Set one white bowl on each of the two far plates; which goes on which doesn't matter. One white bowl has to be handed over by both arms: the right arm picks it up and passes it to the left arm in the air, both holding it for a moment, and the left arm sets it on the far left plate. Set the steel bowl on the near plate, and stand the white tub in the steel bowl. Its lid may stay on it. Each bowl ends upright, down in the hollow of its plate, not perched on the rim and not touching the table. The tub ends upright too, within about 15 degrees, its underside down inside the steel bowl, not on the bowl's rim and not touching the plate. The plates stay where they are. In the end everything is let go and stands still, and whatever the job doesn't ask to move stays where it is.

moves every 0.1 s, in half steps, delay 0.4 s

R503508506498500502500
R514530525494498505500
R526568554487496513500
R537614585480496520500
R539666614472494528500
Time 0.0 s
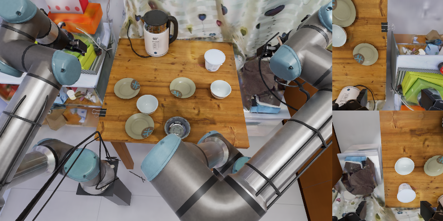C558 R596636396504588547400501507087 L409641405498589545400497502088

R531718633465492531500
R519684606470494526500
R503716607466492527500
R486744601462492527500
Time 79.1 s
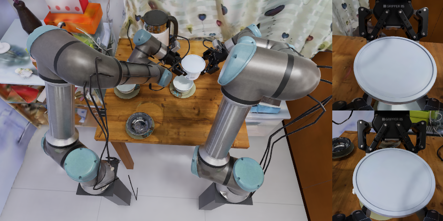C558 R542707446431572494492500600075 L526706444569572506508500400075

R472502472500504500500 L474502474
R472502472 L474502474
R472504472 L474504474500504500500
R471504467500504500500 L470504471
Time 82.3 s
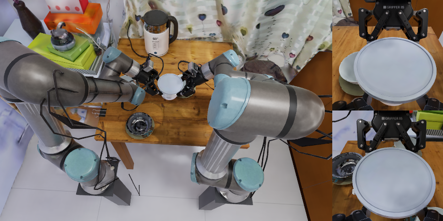C558 R512710414431572502503500600075 L496709414570572498497500400075

R467506465500504502500 L469508467
R467506465 L467508467500504502500
R465506465 L467508467
R465506465500504500500 L467508467500504502500
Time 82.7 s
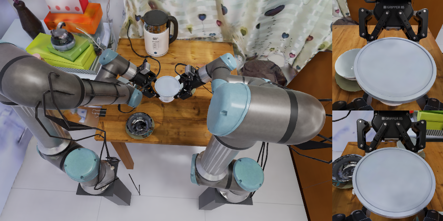C558 R509710411431572503504500600075 L493710411570572497496500400075

R472504472 L474506474
R472504472 L474506472
R472506472500504500500 L474506472498504500500
R470506469 L470508469
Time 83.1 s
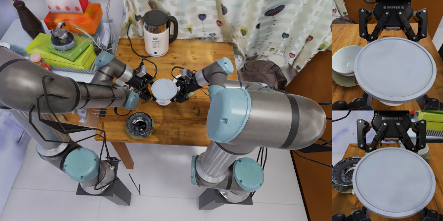C558 R505711406431572504506500600075 L489711407569572496494500400075

R469508467 L469508467
R467506465500504500500 L467508467500504500500
R467506465 L467508467
R467506465 L467508467500504500500
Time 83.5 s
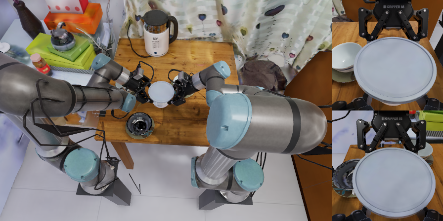C558 R501712402431572505507500600075 L485711403569572495493500400075

R467508465500504500500 L467508465
R472506472 L474506472
R472506472 L474508472500504500500
R472506472 L474508472
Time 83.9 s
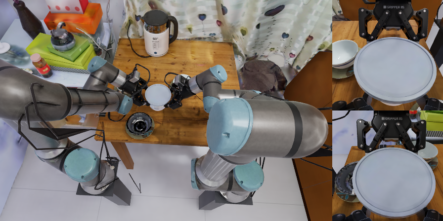C558 R497712398431572506509500600075 L481712399569572494492500400075

R470508469500504500500 L472508470
R469508467 L468508469498504500500
R467508465 L469508467
R467508465500504500500 L467508467498504500500
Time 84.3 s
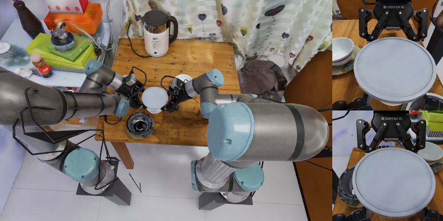C558 R494713395431572507510500600075 L478713396569572494490500400075

R467508465 L467510467
R467510465 L467510467500504500500
R472508472 L474508474
R472508472498504500500 L474508472
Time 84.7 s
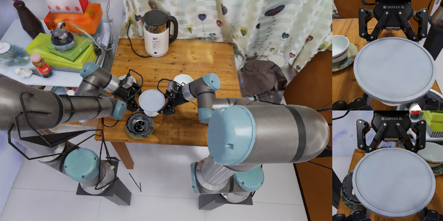C558 R490714391431572508511500599075 L474714392569572492489500401075

R472508472 L474508472500504500500
R470510469 L472508470
R469510467500504500500 L471508467
R469510465 L469510467498504500500
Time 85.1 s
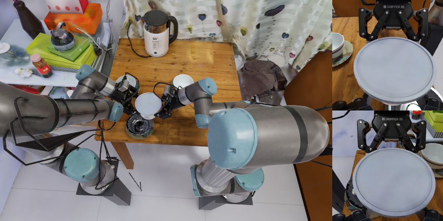C558 R486715387431572509512500599075 L470715388569572491488500401075

R467510465 L469510467
R467510465500504500500 L467510467498504500500
R467510465 L467510467
R472508472 L474508474500504500500
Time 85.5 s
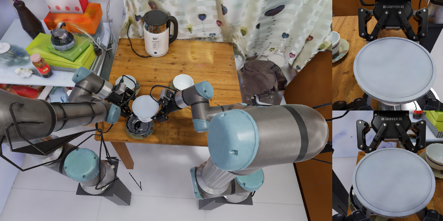C558 R482716383431572510514500599075 L466716384569572491486500401075

R474512474 L474510474
R476514476 L476512474
R480514478 L480512478
R483518483 L484516481
